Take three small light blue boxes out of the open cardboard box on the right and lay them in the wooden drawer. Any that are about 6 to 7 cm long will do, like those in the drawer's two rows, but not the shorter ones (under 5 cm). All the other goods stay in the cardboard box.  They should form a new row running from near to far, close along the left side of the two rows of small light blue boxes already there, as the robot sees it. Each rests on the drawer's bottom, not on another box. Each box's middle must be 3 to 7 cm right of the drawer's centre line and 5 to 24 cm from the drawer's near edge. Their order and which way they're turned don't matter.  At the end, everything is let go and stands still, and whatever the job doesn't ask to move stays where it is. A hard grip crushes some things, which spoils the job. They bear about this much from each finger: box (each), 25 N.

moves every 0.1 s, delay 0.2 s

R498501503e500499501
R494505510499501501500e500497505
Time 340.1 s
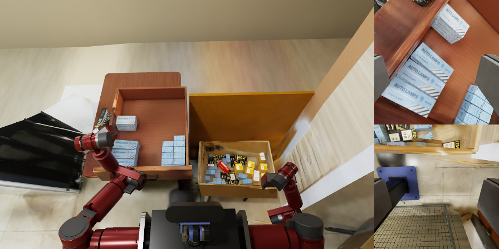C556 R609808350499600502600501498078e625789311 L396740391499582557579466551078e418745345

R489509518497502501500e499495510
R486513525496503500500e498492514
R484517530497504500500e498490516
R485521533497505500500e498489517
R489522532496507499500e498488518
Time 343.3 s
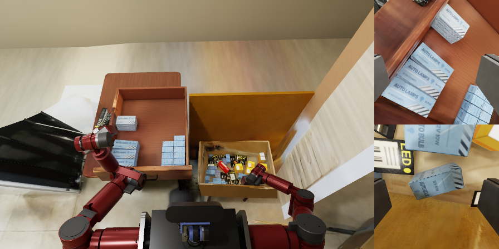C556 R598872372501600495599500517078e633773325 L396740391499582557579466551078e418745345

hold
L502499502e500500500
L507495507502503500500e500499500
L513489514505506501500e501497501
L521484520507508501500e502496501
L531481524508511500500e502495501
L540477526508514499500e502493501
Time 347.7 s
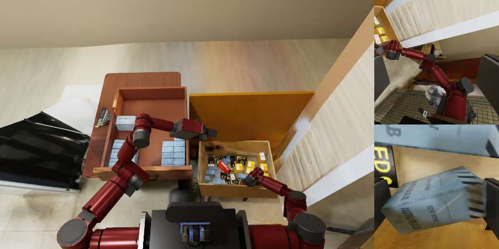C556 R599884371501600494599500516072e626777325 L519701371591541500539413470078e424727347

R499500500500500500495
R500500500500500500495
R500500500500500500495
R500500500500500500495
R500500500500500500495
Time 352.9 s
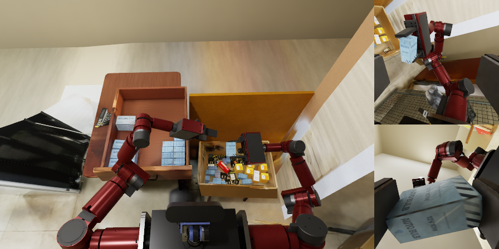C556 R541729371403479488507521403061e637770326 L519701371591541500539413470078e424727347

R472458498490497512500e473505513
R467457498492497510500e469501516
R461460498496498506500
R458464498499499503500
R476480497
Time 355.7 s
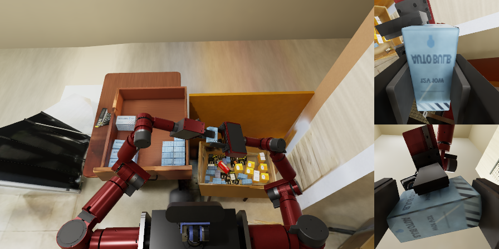C556 R518702370410457490509505401060e621768337 L520700370590543501542414471025e425725347

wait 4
R500500500500500500518
R500500500500500500518
R500500500500500500505
R500500500
R500500499
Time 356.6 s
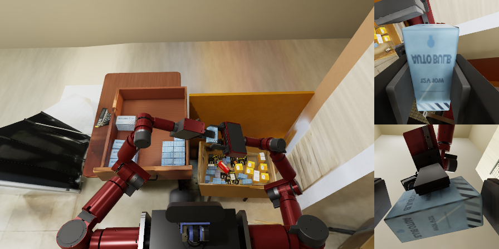C556 R518702371410457490509505401078e621768337 L520700370590543501542414471025e425725347

R500500499
R500500500
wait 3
R500502501500500499500e500499500
R498510505502502497500e500500500
R496520511505505495500e500502498
R494531516508507493500e499504497
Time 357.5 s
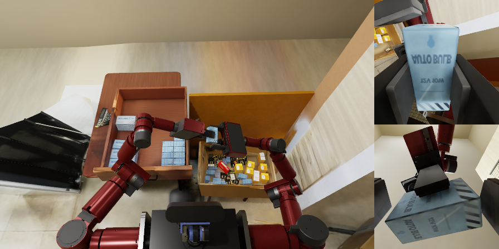C556 R518703371410459490508506401078e621768336 L520700370590543501542414471025e425725347

R493541519510508490500e499506496
R493552522511510487500e499508495
R495561524513510486500e499509493
R497571526515509483500e498509493
R501578526515509480500e498510493
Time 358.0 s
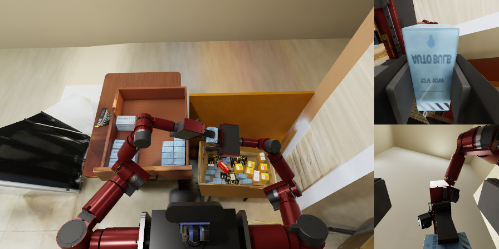C556 R515725381403477499496525403078e620771334 L520700370590543501542414471025e425725347

R506585524516508477500e498511491
R512592521517505475500e498511491
R518596518516503473500e498511491
R525599514515501471500e498511490
R533599508515498470500e498511489
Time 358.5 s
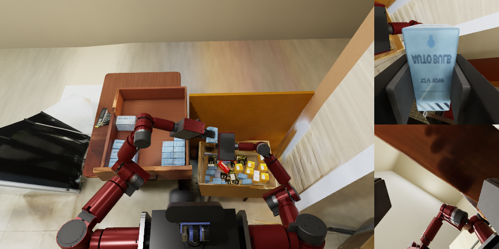C556 R519777396404524513504560420078e619777330 L520700370590543501542414471025e425725347

R540597502514495469500e498511488
R547594497511492469500e497511489
R553590492510490468500e497510489
R555580488508488470500e498510488
R559573484505487470500e498509489
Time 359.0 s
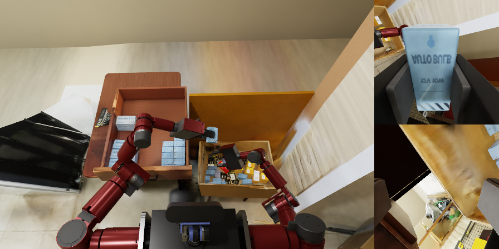C556 R543830397431571516551563442078e618782324 L520700370590543501542414471025e425725347

R559563481503487472500e498509489
R558554480502485474500e498509489
R555544479501485476500e498507490
R552536480499487478500e499507490
R545528482498488481500e499505492
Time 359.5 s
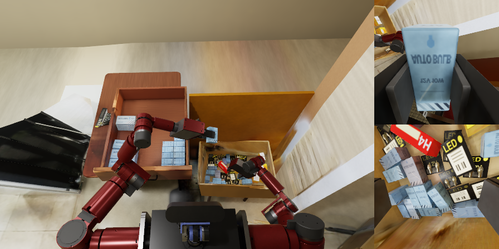C556 R576862388473596510590529466078e617787318 L520700370590543501542414471026e425725347

R538521484498489484500e499504493
R531515487498491488500e499504494
R521510491498494492500e499503496
R512506494499497495500e500502498
R504502498e500501499
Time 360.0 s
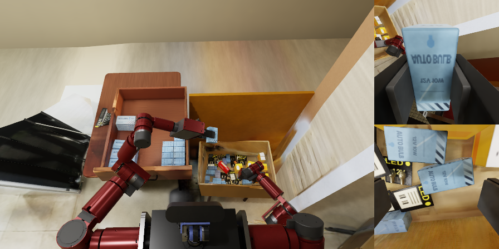C556 R596872381499600505599501483078e617789315 L520700370590543501542414471026e425725347

hold
hold
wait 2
L494513504500499504500e496502502
L477547514498497514500e484508506
L452586523495493527500e469515510
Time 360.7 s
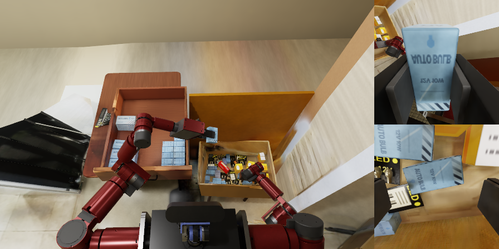C556 R597873381501600505599500484078e617789315 L519702371589545502544415471026e421726348

L426614526492490537500e458520511
L403624520490489542500e451523508
L387618510489488543500e449524505
L387599498488490540500e454521501
L405571491490492533500e464516498
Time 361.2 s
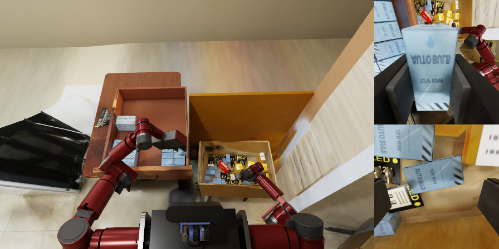C556 R597873381501600505599500484078e617789315 L482754379547589502588454490026e406733351

L440539492494495520500e478509498
L478514497498498507500e491503499
L496503500
hold
hold
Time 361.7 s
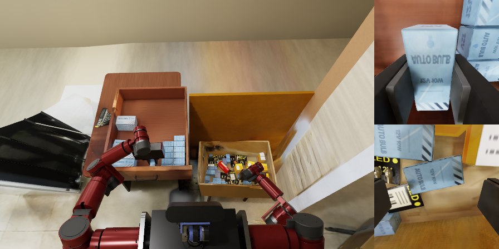C556 R597873381501600505599500484078e617789315 L448780376508599493600493503026e393740350

hold
L502505500499500501500
L505511500499500503500
L506513500500500504500e519516497
L505512500500500504500e521519496
L506508498
L504508499
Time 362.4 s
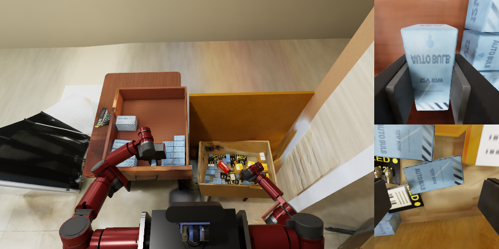C556 R597873381501600505599500484078e617789315 L450785376502600492600498504026e397744350

L503512500
L502509499e508515495
L501506499e509515495
L504507498
L501504500
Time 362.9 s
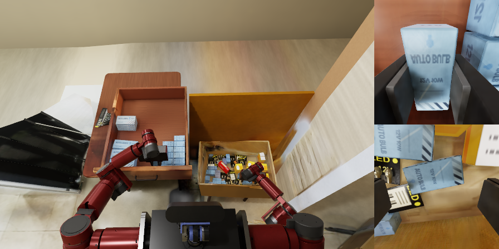C556 R597873381501600505599500484078e617789315 L451789376502600492600499504026e401748348

L500502500
L499501500500500500514
L499500500500500500507
L499497500e505504498
L499493500e506503498
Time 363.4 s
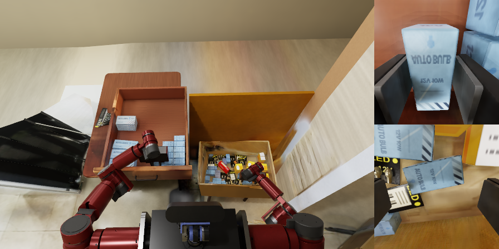C556 R597873381501600505599500484078e617789315 L451790376502600492600498503035e402750348

L502486499
L501480500
L503465500501501499531
L505451500501501497531
L517450500501502492515
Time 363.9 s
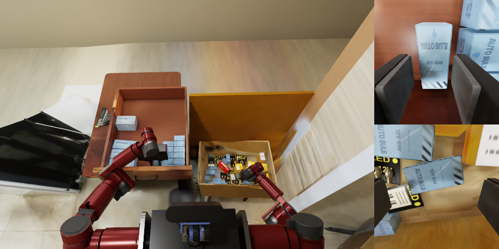C556 R597873381501600505599500484078e617789315 L451783376502600492600498503041e404748348

L527454499501504487500
L532459497502506485500
L534463497502506484500e519492497
L535465497502506483500e520495496
L537464495502506482500
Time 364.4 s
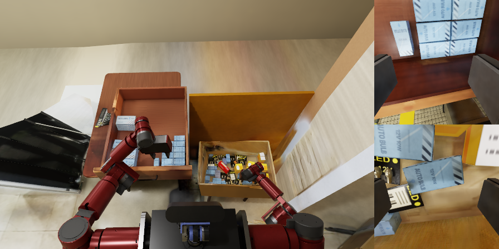C556 R597873381501600505599500484078e617789315 L465757375524597494597475495065e410735350

L535464496503505483500
L534465496504505484500
L534465496504505484500
L534465496504505483500
L534465496505504483500e516497495
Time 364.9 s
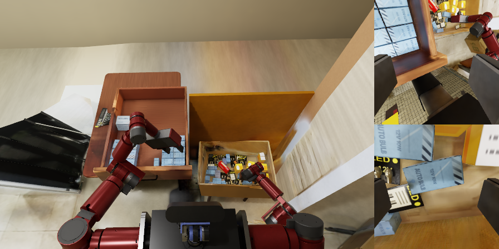C556 R597873381501600505599500484078e617789315 L484738374554584496583446483065e418732348

L533465496505504484500e516497495
L534465495505505484500
L534465495505504484500
L534465495506503484500
L534465496506503484500
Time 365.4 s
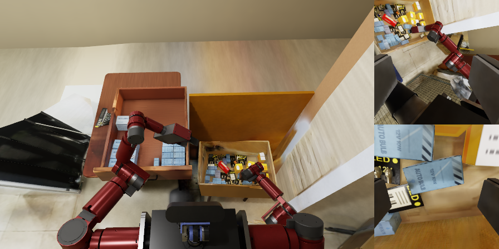C556 R597873381501600505599500484078e617789315 L503718372577563498560425471065e425730347

L533466496506503484500e505499498
L533466495506502484500e504499499
L517483498504501492500
L504497498
hold
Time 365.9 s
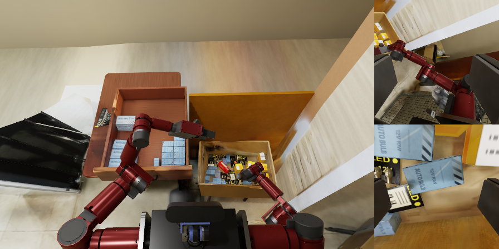C556 R597873381501600505599500484078e617789315 L518702371591541501538416461065e429729345

hold
R500506500
R500512500
R499514500
R499509500
R500508500
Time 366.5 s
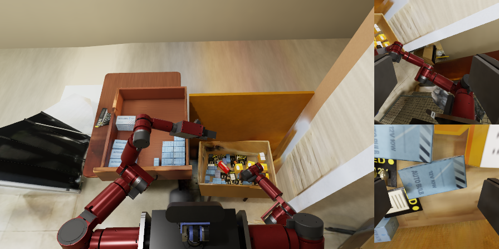C556 R597876381501600505599500484078e615789315 L519701371591541501537416460065e429729345

R500512501
R500513500
R500511500
R500511500
R499506500501499500495
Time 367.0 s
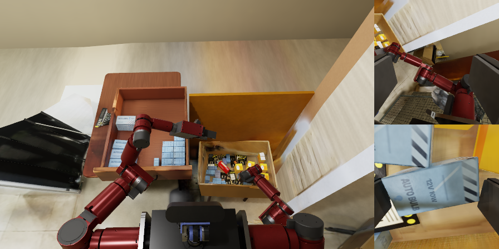C556 R597883381501600505599500484078e612789316 L519701371591541501537416460065e429729345

R499501500500499500495
R501501499500500500495
R500500501500500500495
R500500499500501500495
R499499500500500500495
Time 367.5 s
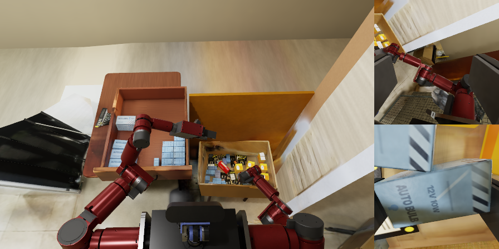C556 R597885381501600505599500485071e611789316 L519701371591541501537416460065e429729345

R501501499500500500495
R500500501500500500495
R500500500500500500495
hold
hold
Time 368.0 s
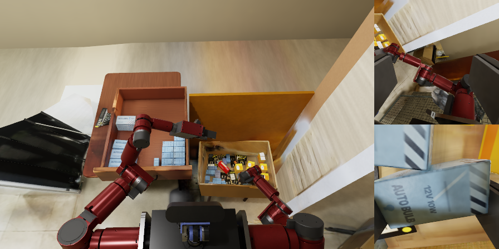C556 R597884382501600505599500485063e611789317 L519701371591541501537416460065e429729345

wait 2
R500500500500500500495
R500500500500500500495
R500500500500500500495
R500500500500500500495
R500500500500500500495
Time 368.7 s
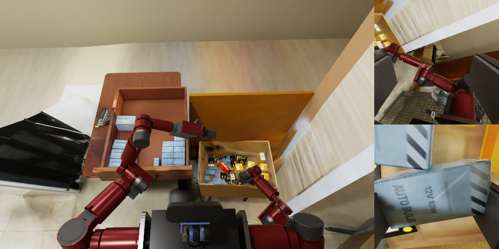C556 R597884381501600505599500485060e611789316 L519701371591541501537416460065e429729345

R500477499500500500507
R500454498
R501449498
R500448498
R497448499501503505500
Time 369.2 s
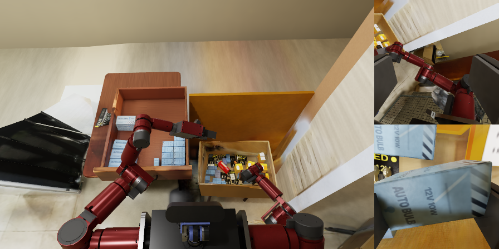C556 R596869380501600505599500485060e618789314 L519701371591541501537416460065e429729345

R493449500501506509500
R491456500501507512500
R488461501501508514500
R488464499500509515500
R488466500499509515500
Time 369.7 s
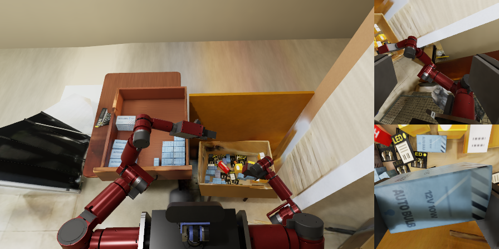C556 R592844379484599505595517474060e625788313 L519701371591541501537416460065e429729345

R488466500498509515500
R487466501499509515500
R488466500498509515500
R488466499497508515500
R487466500497508515500
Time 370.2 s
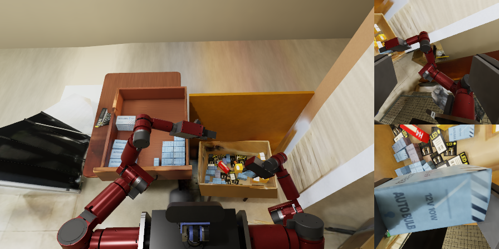C556 R585825378457590506581541457060e627788313 L519701371591541501537416460065e429729345

R487466500497508515500
R487465499496507516500
R488465499495507516500
R488465500495507515500
R487465500495506515500
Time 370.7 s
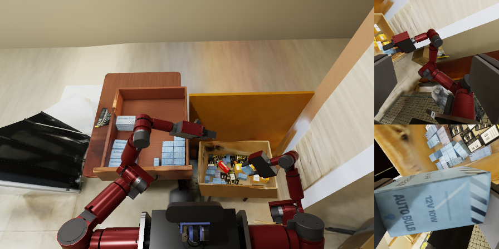C556 R578806377434575507558557442060e626788314 L519701371591541501537416460065e429729345

R487466499494506515500
R487465499494506516500
R487465499494505516500
R487465499493504515500
R484463499493504515500
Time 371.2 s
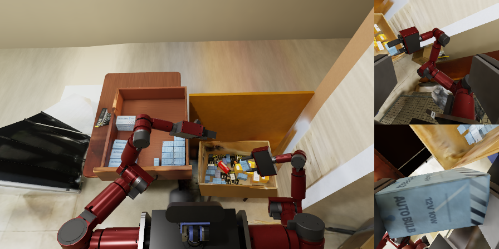C556 R572789376417556508535562430060e624788316 L519701371591541501537416460065e429729345

R482461498493503515500
R480459497492502515500
R478458497492502515500
R477456497493502516500
R476456497492502516500
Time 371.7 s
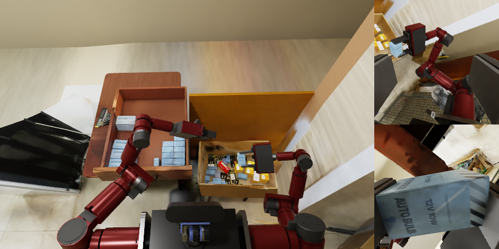C556 R562768375405531507513557419060e619788319 L519701371591541501537416460065e429729345

R476457496492500515500
R477457496492499515500
R477456496492499515500
R476456496492499515500
R477457496492498515500
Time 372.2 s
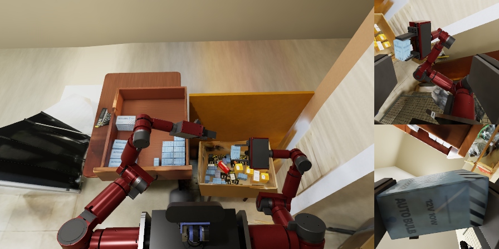C556 R550744373400503506496544410060e609788322 L519701371591541501537416460065e429729345

R477457495492498515500
R476457495491497515500
R475457495492496515500
R471457496494497513500
R468458496495497510500
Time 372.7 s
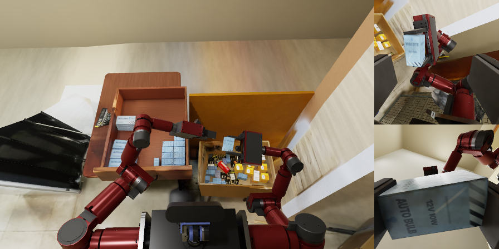C556 R538720371403475505489525404060e596787324 L519701371591541501537416460065e429729345

R463462496497497506500
R459466497499498503500
R475481498
R494495497
hold
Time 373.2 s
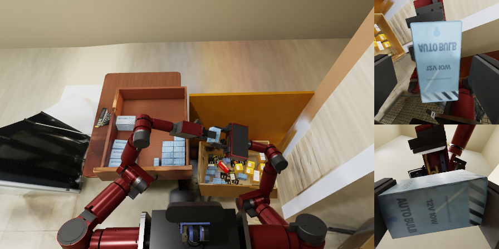C556 R519700370407462504490516402060e583781327 L519701371591541501537416460065e429729345

hold
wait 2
L502497499498498503473
L503494498496496505473
L502495498498498503480
L501498499500500501488
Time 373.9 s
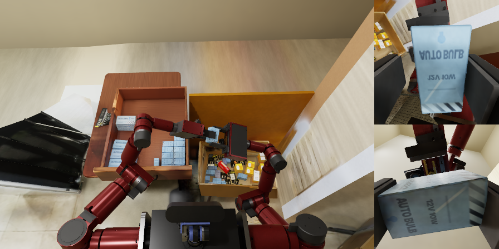C556 R519700370407462504490516402060e582780327 L519701370590543501541416463045e429728345

hold
hold
hold
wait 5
R500500500500500500518
R500500500500500500518
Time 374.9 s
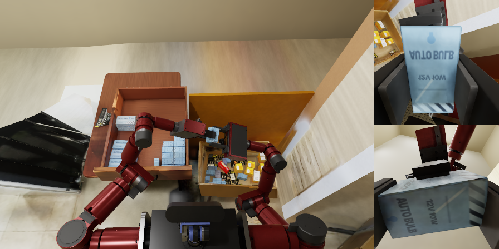C556 R519700370407462504490516402060e582780327 L520700370589545502543417464031e430725345

R500500500500500500506
hold
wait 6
L488491500
L477481500
L485487501
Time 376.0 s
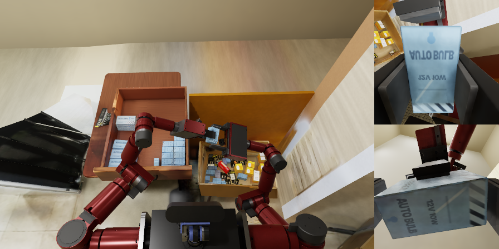C556 R519700370407462504490516402078e582780327 L518699370589545501543417465031e430724345

L496495500e494497502
Le495499502
Le495500502
Le495500502
R498503502500501499500e501500500
R494512509501503496500e503501500
R490525517503505492500e505502499
